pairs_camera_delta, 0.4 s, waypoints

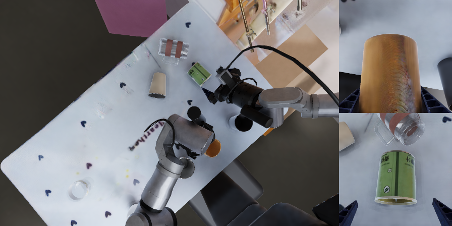R 173 -138 838, -56 -45 69, 66 -75 4, 97. L 134 117 788, 28 21 94, 50 -87 4, 68. Camera 930, 0 -5 -100

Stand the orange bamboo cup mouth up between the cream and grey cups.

R: position x=+0 y=+0 z=+1 rotation rx=-0.2 ry=+0.1 rz=+0.2 grip=+1 | L: position x=+13 y=-4 z=+5 rotation rx=-1.2 ry=+2.0 rz=-3.9 grip=-42
